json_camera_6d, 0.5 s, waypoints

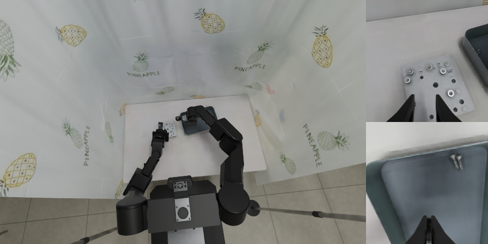R 58 0 1308, 1 33 94, -7 -94 33, 5. L -134 52 1236, 7 -46 88, 100 9 -4, 22. Camera 1292, -2 -40 -92
{"right": {"position": [0.058, 0.000, 1.308], "rotation": [-0.997, 0.073, -0.016, -0.074, -0.941, 0.330], "gripper": 0.005}, "left": {"position": [-0.134, 0.052, 1.236], "rotation": [0.062, -0.883, -0.466, 0.995, 0.089, -0.035], "gripper": 0.022}}

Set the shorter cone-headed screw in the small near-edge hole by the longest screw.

{"right": {"position": [0.037, -0.010, 1.291], "rotation": [-0.920, -0.377, 0.110, 0.375, -0.761, 0.529], "gripper": 0.000}, "left": {"position": [-0.105, 0.045, 1.228], "rotation": [0.182, -0.778, -0.601, 0.971, 0.238, -0.013], "gripper": 0.022}}
